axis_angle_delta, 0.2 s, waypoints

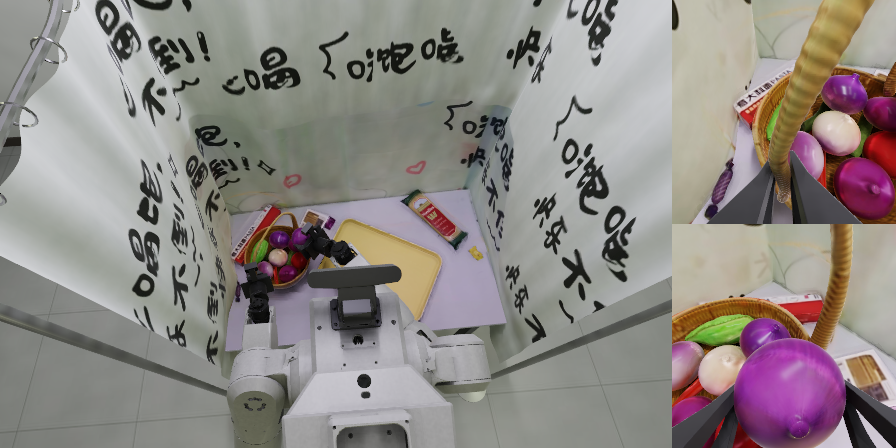R 553 138 143, 57 68 -47, 77 -64 0, 75. L 428 311 151, 85 17 -50, 20 -98 0, 11. Camera -118 45 1492, 47 -3 -88, -8 -100 -2

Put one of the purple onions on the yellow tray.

right position: 0.0 -2.7 -0.4; rotation: -0.29 0.47 -0.84 2.9; gripper: 3.4
left position: 0.0 0.0 0.0; rotation: -0.46 0.74 0.49 0.1; gripper: 0.6
